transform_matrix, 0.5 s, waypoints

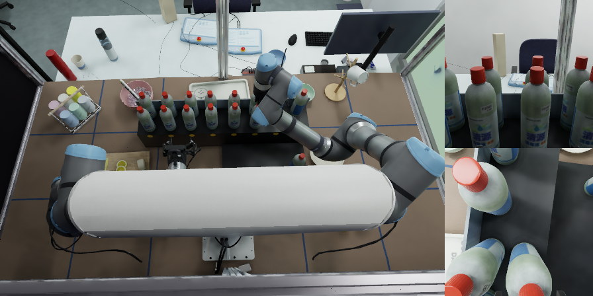R 541 -166 364, -1 0 -100, -99 -11 1, 58. L 394 206 340, 94 -1 -35, -1 -100 0, 87. Camera -149 16 1496, 39 0 -92, -3 -100 -1
right matrix: 0.110 -0.994 -0.006 0.541 -0.994 -0.110 -0.001 -0.166 0.000 0.006 -1.000 0.364; gripper: 0.058
left matrix: 0.345 -0.009 0.939 0.394 -0.004 -1.000 -0.008 0.206 0.939 -0.001 -0.345 0.340; gripper: 0.087

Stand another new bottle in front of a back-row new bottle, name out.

right matrix: 0.172 -0.985 -0.001 0.508 -0.985 -0.172 -0.002 -0.201 0.001 0.002 -1.000 0.399
left matrix: 0.345 -0.009 0.938 0.394 -0.005 -1.000 -0.008 0.206 0.939 -0.002 -0.345 0.340; gripper: 0.088
